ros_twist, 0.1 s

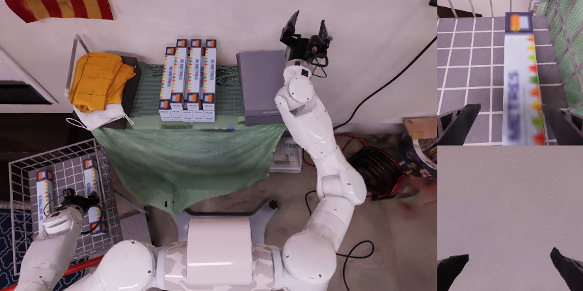R 690 -270 379, 95 -25 16, -20 -94 -29, 88. L 248 525 -67, 60 16 -79, 26 -97 1, 68. Camera 18 1 1024, 38 0 -93, 0 -100 0

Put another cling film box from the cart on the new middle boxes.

right_twist: {linear: {x: 0.000, y: 0.000, z: 0.000}, angular: {x: 0.00, y: 0.00, z: 0.00}}
right_gripper: {position: 0.088}
left_twist: {linear: {x: 0.003, y: 0.004, z: -0.052}, angular: {x: 0.04, y: -0.03, z: 0.03}}
left_gripper: {position: 0.082}
